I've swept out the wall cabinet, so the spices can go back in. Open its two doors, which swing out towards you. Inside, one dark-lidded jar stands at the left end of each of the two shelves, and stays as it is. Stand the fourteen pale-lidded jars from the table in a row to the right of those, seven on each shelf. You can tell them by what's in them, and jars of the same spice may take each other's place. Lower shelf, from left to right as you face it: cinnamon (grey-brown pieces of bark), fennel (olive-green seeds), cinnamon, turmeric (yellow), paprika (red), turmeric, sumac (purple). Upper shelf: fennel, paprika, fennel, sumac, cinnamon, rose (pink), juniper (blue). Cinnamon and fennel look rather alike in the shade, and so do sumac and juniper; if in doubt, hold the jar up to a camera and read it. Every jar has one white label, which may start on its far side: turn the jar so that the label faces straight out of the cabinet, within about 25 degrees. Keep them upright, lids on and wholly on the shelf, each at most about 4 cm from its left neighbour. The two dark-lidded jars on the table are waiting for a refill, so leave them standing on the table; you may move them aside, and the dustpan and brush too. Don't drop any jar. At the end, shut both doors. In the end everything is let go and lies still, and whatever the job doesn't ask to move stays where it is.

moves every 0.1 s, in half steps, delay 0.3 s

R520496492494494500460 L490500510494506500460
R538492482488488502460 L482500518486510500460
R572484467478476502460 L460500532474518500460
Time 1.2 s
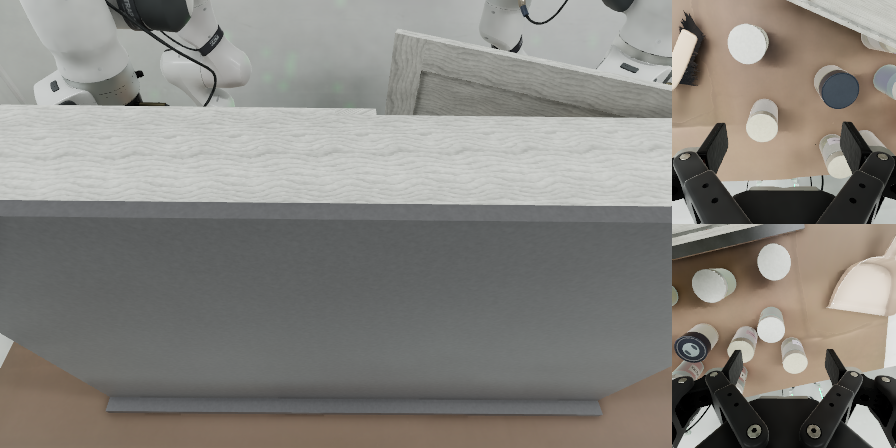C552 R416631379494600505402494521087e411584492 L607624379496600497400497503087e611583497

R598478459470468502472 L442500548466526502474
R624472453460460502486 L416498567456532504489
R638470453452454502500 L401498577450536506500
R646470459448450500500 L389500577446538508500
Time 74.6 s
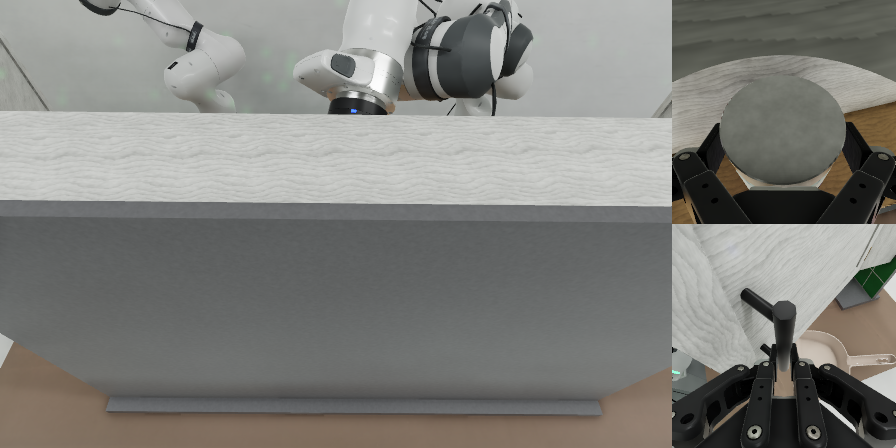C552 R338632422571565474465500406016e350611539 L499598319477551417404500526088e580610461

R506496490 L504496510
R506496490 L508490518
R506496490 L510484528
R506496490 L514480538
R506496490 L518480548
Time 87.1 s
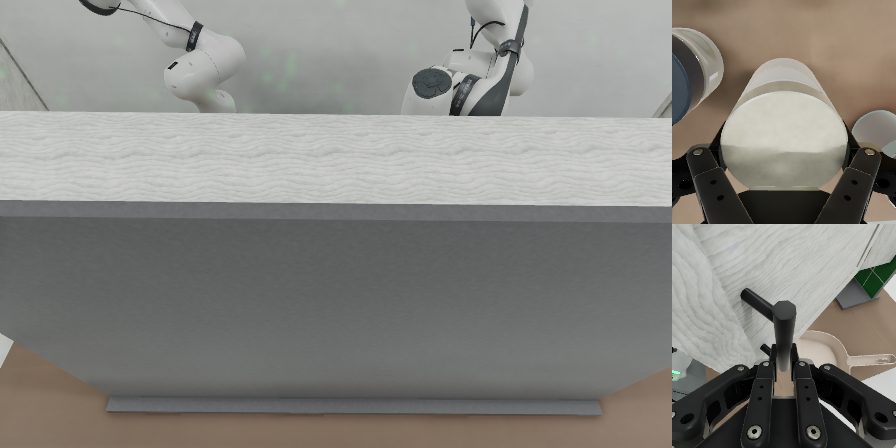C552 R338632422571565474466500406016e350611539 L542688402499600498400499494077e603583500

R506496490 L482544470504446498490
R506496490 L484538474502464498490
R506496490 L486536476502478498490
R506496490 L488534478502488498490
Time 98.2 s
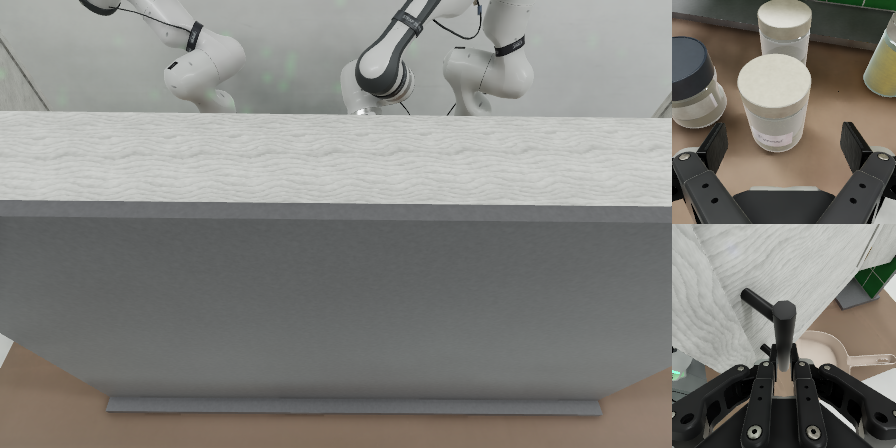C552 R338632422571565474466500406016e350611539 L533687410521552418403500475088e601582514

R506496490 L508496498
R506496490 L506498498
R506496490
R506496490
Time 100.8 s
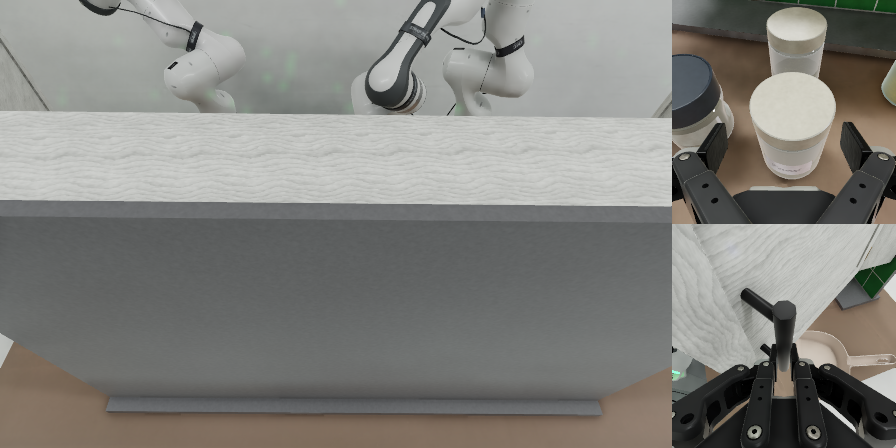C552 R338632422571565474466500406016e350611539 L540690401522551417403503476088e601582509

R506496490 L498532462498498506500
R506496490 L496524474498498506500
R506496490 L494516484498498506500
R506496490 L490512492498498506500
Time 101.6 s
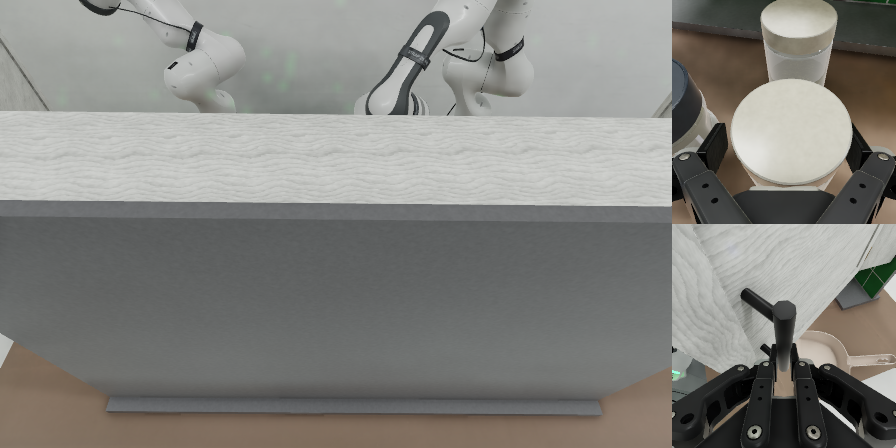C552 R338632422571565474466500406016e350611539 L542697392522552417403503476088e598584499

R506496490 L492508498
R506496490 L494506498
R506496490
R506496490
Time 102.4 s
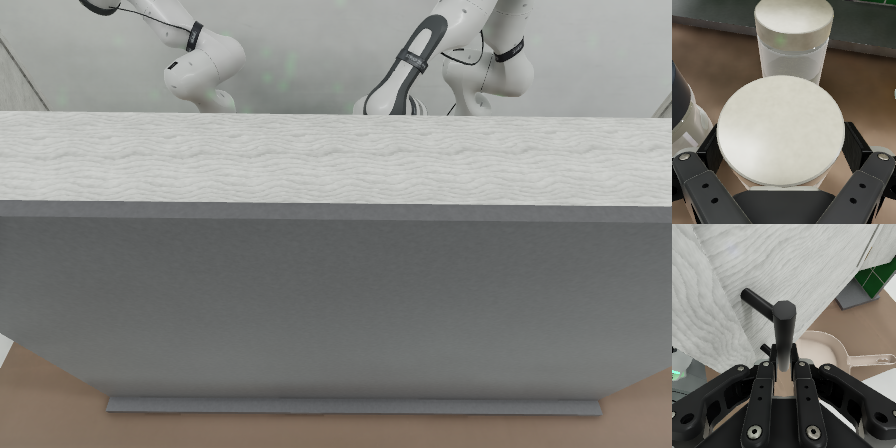C552 R338632422571565474466500406016e350611539 L541699391521552417403500476088e597585497

R506496490 L502496502
R506496490 L504496502
R506496490 L504496502
R506496490 L504496502
R506496490 L504496502498498500460
R506496490 L504496502500500500460
R506496490 L502496502500500500460
R506496490 L502500504500500500460
R506496490 L502498502500500500460
R506496490 L502498502500500500460
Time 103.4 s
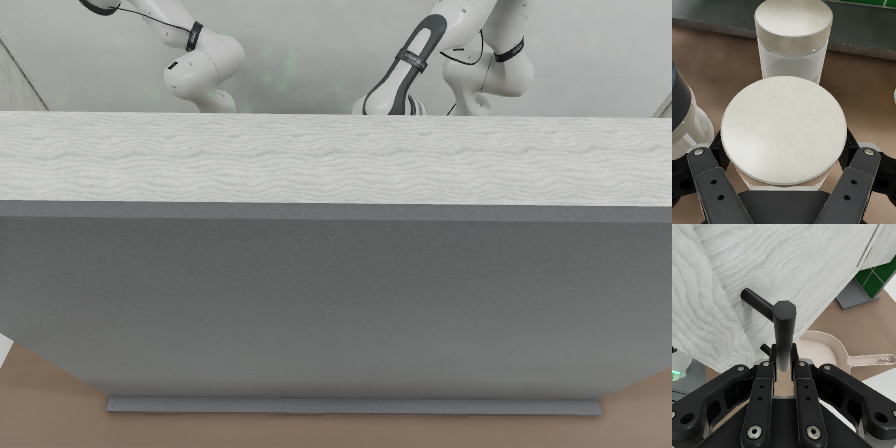C552 R338632422571565474466500406016e350611539 L541698391521552417403500475077e597585497

R506496490
R506496490
R506496490
R506496490
R506496490
R506496490
R506496490
R506496490
R506496490 L502472502
R506496490 L500444502
R506496490 L506398498
R506496490 L510360494
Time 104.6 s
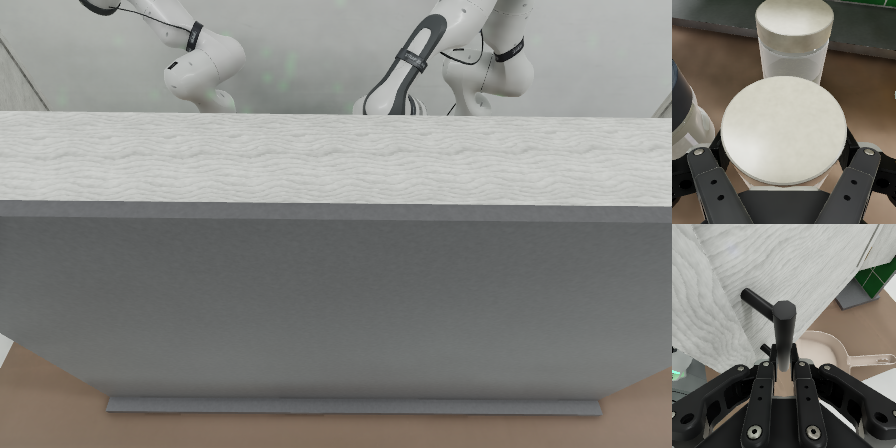C552 R338632422571565474466500406016e350611539 L541698391521551417403501475077e597584498

R506496490 L522332476
R506496490 L532320458
R506496490 L542332430
R506496490 L543350406
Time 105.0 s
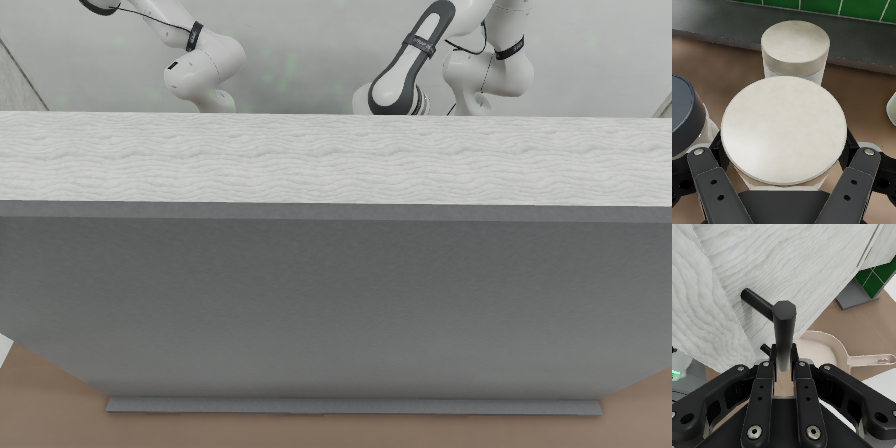C552 R338632422571565474466500406016e350611539 L542684391522552417403500474077e601583506

R506496490 L539380378504500500490
R506496490 L535404356
R506496490 L527432340
R506496490 L521454326506502500490
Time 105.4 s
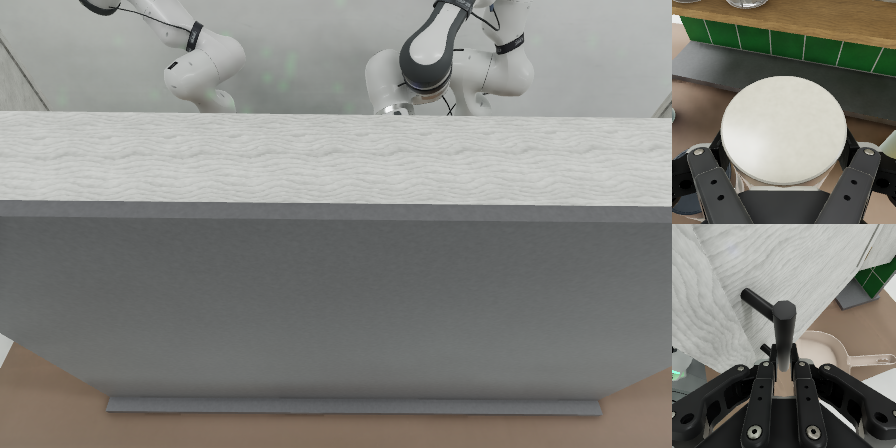C552 R338632422571565474466500406016e350611539 L548662383522550416403500474077e606581516

R506496490 L511480336508504500490
R506496490 L503496350508504500490
R506496490 L495506390506504500490
R506496490 L489508426506504500490
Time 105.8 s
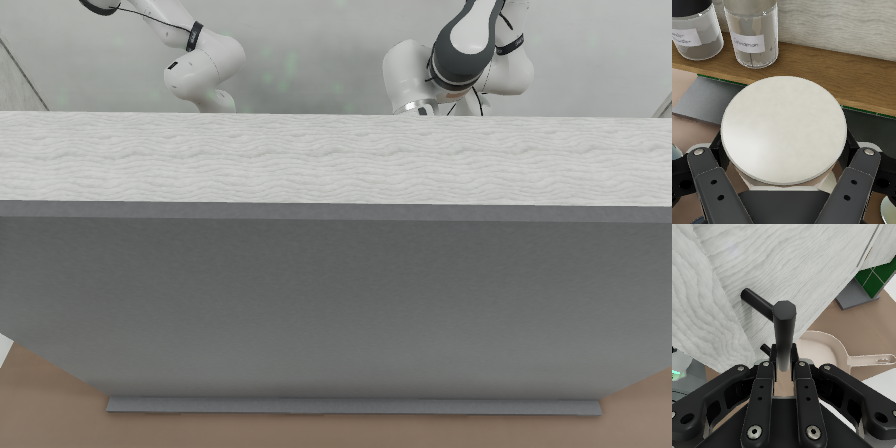C552 R338632422571565474466500406016e350611539 L556649365523549416404499473077e606582510

R506496490 L486504454
R506496490 L488498468
R506496490 L490496474
R506496490 L492498476
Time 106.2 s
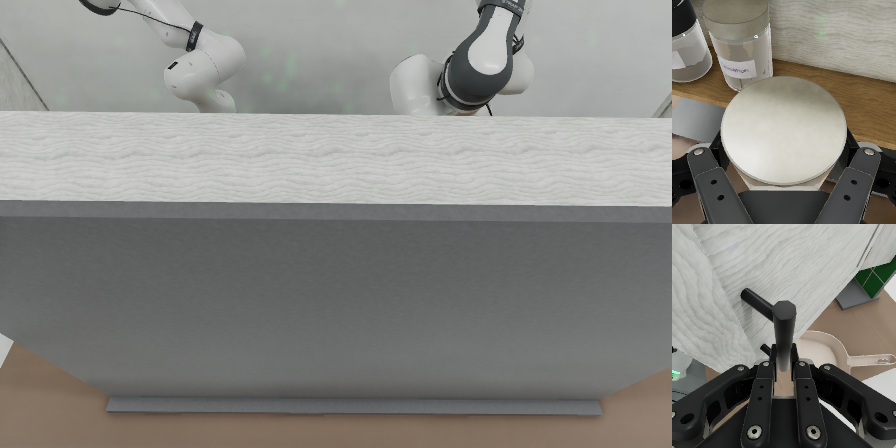C552 R338632422571565474466500406016e350611539 L557649352523551417404499473077e604583499

R506496490 L494502476
R506496490 L496506480
R506496490 L498508484
R506496490 L500506492
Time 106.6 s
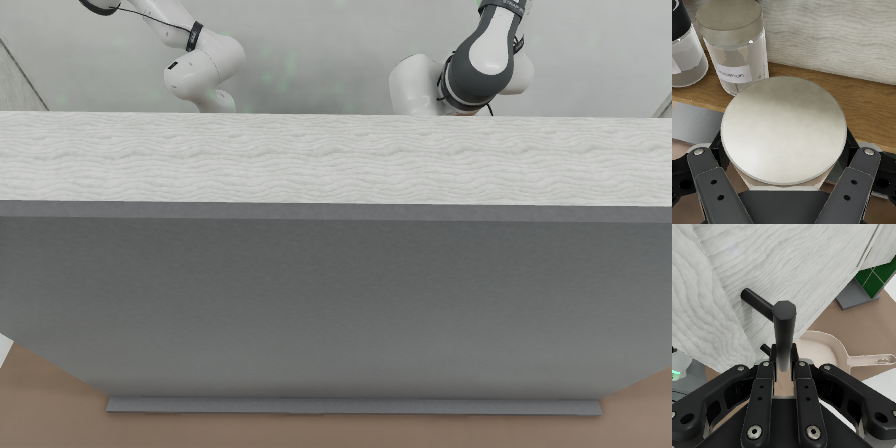C552 R338632422571565474466500406016e350611539 L556648351522551417403500474077e604583498

R506496490
R506496490 L500498504
R506496490 L502496506
R506496490 L502496506
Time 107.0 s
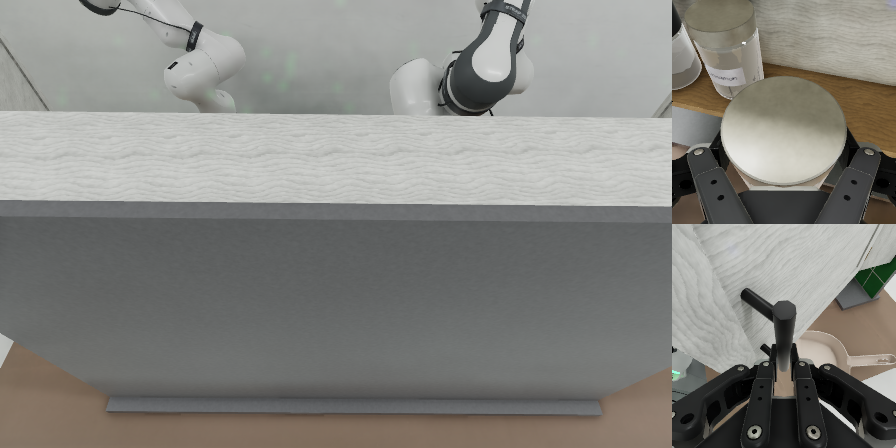C552 R338632422571565474466500406016e350611539 L555650348522552418403500475077e603584495

R506496490 L502496506
R506496490 L502496506
R506496490 L502496506
R506496490 L502496506
R506496490 L502496506
R506496490 L502496506
R506496490 L502496506
R506496490 L502498506
R506496490 L502500506
R506496490 L502504506
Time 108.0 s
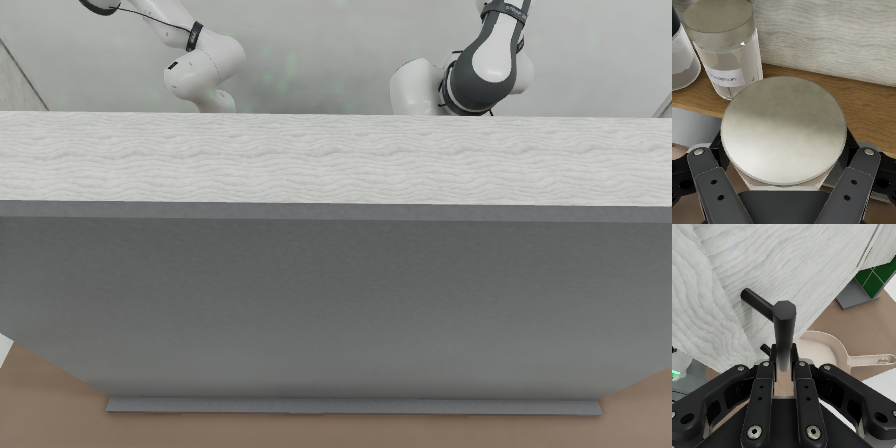C552 R338632422571565474466500406016e350611539 L555649348522552417403500475077e603584495

R506496490 L502504506
R506496490 L502504504
R506496490
R506496490
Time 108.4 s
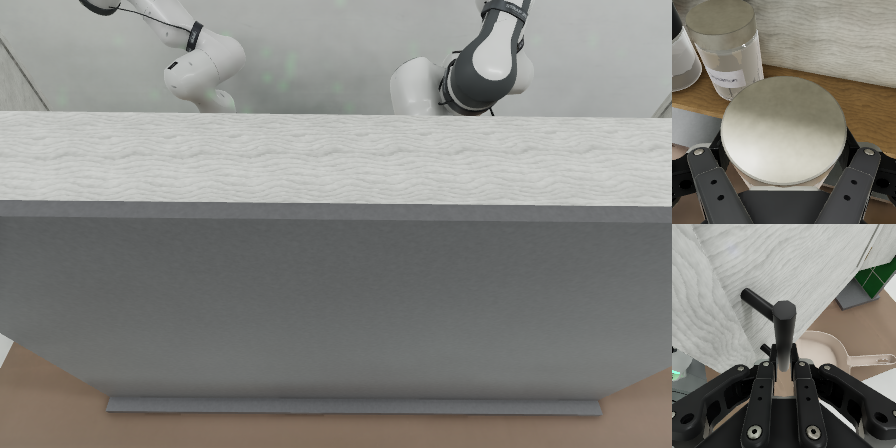C552 R338632422571565474466500406016e350611539 L555649348522552417403500475077e603584496

R506496490
R506496490
R506496490 L500500476
R506496490 L498502454
R506496490 L497502428
R506496490 L495506404
R506496490 L493512388
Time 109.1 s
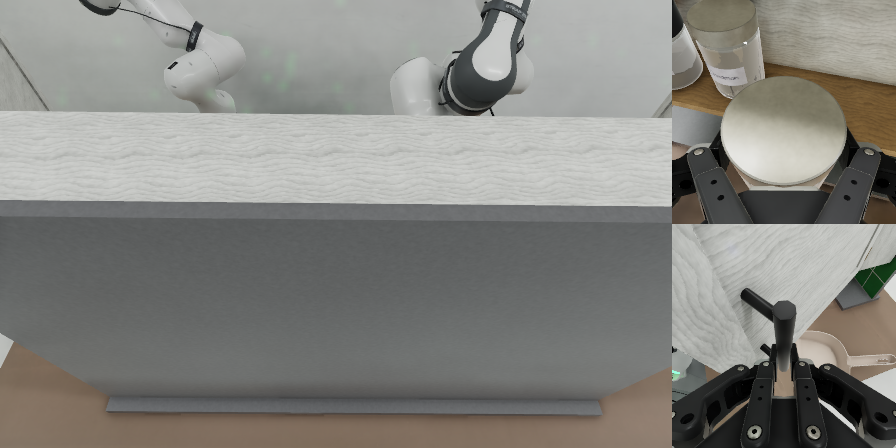C552 R338632422571565474466500406016e350611539 L556649349522552417403500475077e603584496

R506496490 L491518378
R506496490 L489520376
R506496490 L487520376
R506496490 L487518380
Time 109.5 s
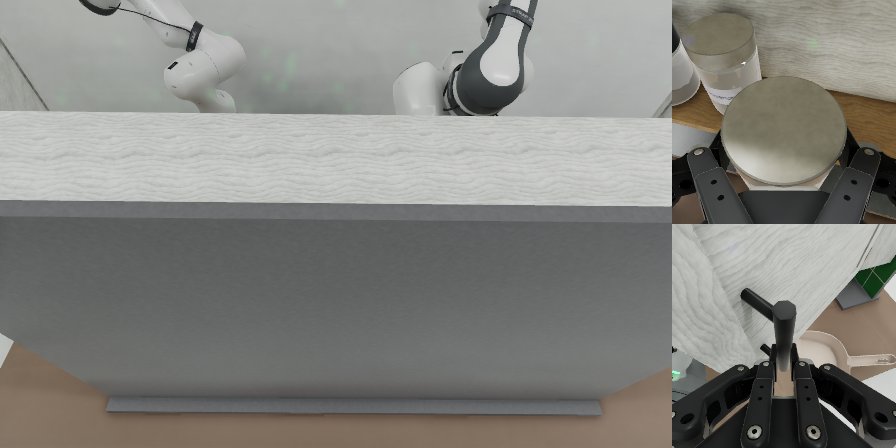C552 R338632422571565474466500406016e350611539 L557647341522551417403500474077e603585490

R506496490 L487516386
R506496490 L489520412
R506496490 L492522436
R506496490 L494526456
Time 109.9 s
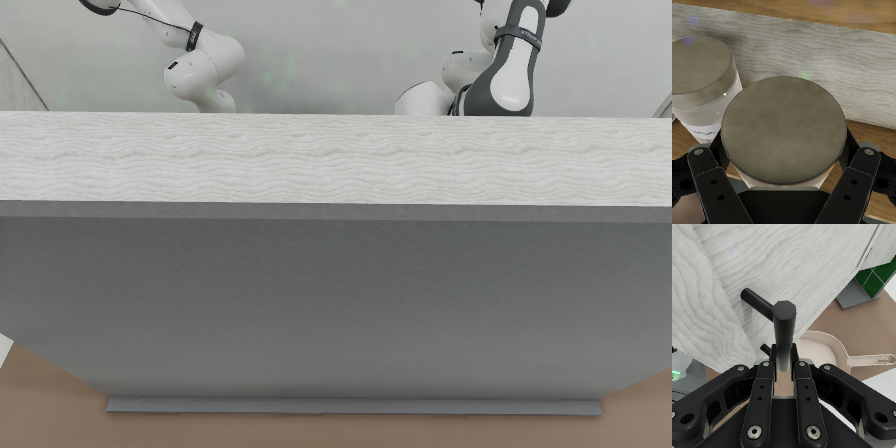C552 R338632422571565474466500406016e350611539 L556648328522552417403501474077e601590479

R506496490 L496524468
R506496490 L496518474
R506496490 L496514474
R506496490 L496514474
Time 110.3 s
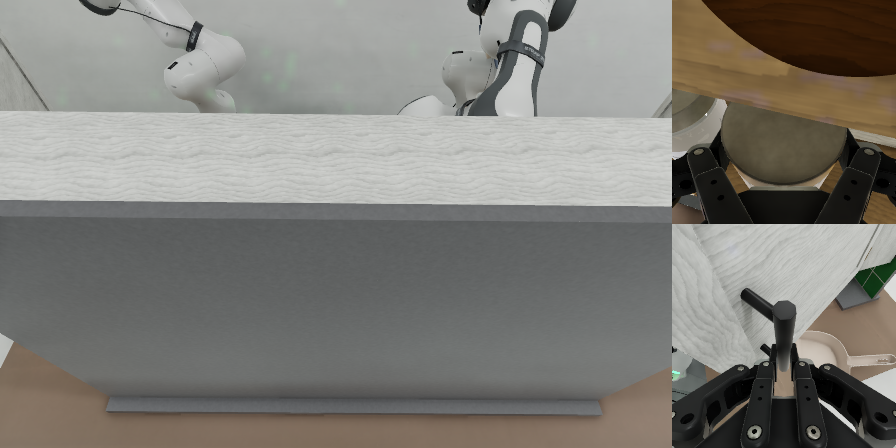C552 R338632422571565474466500406016e350611539 L556650321522552418403500474077e600593473

R506496490 L496514474
R506496490 L498514476
R506496490 L498510480
R506496490 L498504486
R506496490 L500504494
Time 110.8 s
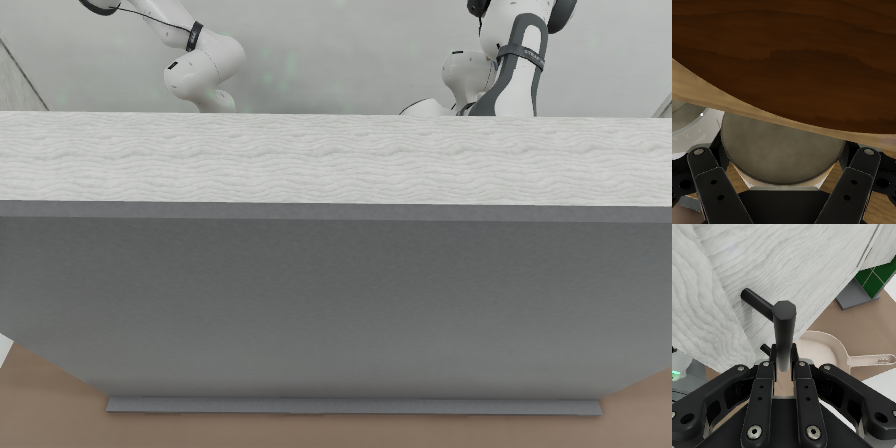C552 R338632422571565474466500406016e350611539 L556651320522552418403500474077e600594472

R506496490 L502504500
R506496490 L502504504
R506496490 L502504504
R506496490 L502504504
